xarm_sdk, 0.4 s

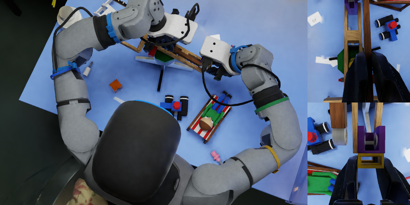R 312 -66 130, -1 49 -87, 100 -2 -2, 20. L 297 41 210, -4 -42 -90, -100 5 3, 8. Camera -14 -32 1008, 20 8 -98, 36 -93 0
right.set_servo_cartesian([312.1, -65.7, 130.3, -179.0, -29.6, 88.6])
right.set_gripper_position(208)
left.set_servo_cartesian([297.1, 41.2, 209.8, 178.2, -25.2, -91.8])
left.set_gripper_position(79)

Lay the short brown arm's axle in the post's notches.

right.set_servo_cartesian([312.0, -65.7, 130.0, -178.9, -29.5, 88.6])
right.set_gripper_position(0)
left.set_servo_cartesian([315.8, 37.7, 216.8, 179.4, -25.6, -92.1])
left.set_gripper_position(0)
